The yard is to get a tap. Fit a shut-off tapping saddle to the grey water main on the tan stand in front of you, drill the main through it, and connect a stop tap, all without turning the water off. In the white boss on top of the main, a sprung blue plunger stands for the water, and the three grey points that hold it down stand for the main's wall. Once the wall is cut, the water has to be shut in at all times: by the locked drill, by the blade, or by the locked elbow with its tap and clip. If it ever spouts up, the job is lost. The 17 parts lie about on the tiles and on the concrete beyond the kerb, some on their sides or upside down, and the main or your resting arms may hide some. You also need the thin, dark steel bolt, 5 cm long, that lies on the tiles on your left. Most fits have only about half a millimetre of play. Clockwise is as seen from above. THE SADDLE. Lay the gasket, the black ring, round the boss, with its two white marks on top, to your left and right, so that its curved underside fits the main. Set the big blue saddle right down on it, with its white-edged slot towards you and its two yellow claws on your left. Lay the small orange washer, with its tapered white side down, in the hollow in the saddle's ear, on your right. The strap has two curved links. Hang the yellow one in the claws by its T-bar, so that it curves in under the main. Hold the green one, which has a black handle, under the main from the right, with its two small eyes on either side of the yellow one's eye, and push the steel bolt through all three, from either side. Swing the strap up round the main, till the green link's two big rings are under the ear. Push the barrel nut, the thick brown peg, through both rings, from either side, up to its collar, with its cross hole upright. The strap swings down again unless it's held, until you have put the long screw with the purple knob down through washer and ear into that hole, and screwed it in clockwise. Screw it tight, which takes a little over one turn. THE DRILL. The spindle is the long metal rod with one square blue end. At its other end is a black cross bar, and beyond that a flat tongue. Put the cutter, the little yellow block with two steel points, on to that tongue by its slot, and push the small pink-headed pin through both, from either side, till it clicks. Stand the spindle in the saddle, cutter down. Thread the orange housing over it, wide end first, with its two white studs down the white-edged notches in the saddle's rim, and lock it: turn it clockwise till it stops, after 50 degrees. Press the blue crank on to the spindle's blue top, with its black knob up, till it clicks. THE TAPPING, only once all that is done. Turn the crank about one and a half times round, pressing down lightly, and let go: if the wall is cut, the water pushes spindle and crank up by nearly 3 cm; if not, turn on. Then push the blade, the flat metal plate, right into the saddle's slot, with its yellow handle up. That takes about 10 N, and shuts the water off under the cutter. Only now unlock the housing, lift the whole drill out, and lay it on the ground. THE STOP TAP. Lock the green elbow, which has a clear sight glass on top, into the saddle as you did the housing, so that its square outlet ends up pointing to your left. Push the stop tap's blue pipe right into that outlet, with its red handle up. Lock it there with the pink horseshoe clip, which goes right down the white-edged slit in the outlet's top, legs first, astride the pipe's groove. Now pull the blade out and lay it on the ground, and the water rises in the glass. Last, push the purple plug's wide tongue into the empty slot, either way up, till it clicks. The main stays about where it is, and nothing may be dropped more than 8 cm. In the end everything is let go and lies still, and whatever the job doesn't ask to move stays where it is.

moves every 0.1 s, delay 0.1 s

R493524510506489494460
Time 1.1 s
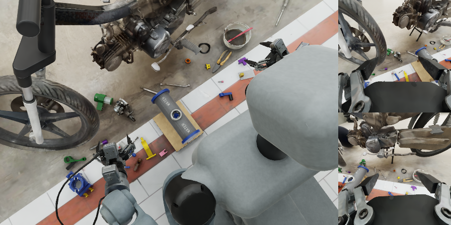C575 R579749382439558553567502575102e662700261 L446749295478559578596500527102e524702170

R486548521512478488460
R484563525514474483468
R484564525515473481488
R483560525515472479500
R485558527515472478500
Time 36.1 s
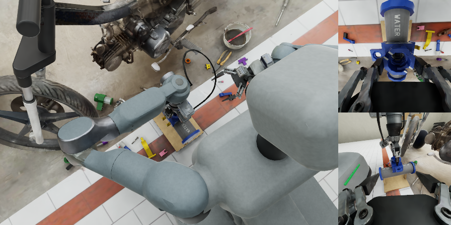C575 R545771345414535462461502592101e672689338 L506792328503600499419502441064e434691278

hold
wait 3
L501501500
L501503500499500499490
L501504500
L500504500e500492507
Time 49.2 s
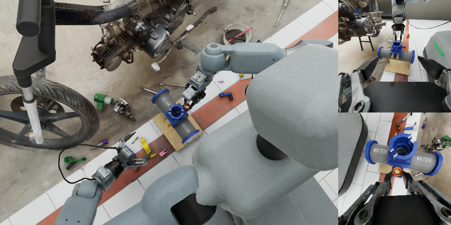C575 R519795337475591467423502563028e627718359 L476770296563533570575497434101e434665201

hold
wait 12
R500500500
R500500500500500500514
R501500500500500500511
R501500500500500500508
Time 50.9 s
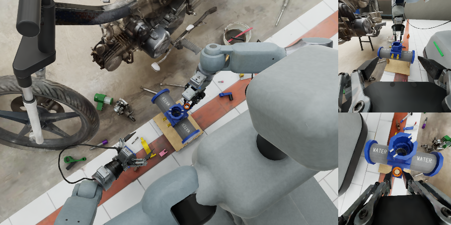C575 R519795337475591467423502563032e627718360 L476770296563533570575497434101e434665201

hold
hold
hold
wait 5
R503489503 L499513499500510513460
R507479507499501501500 L498525498501519526460
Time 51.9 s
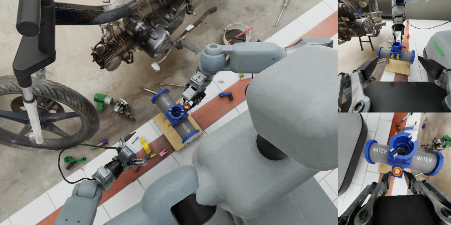C575 R519795336475591466422502563037e630716360 L476772295564536568573500432096e434665201

R515471513492506511540 L494524506504521529460
R524470514486510520540 L496524506504522529473
R537475516484515522540 L497526506505522529486
R538475512483517522534 L498525507506522528494
R540480511484518520522 L499527506505523528500
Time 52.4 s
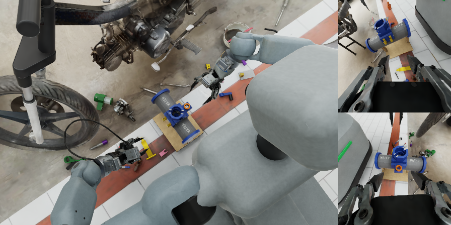C575 R528780341445570455433496574084e653705352 L473788294558568544530532410047e433667202

R539483511484519519511 L500528507506523528500
R537487508485517515500 L501528507507523527500
R535491508486516513500 L502530505506522527500
R521497504492509507500e510487491 L503533503506522527500
R511506501498503500500 L506534502507523526500e505531505
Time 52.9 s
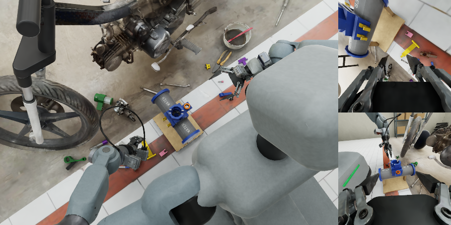C575 R544769345415536461459501591101e670685343 L469805296529590533470541414047e433676206

L505535500506522527500e508535504
L504535500507520528500
L505535499507520527500
L506538493505519527500
L503534492503515525500
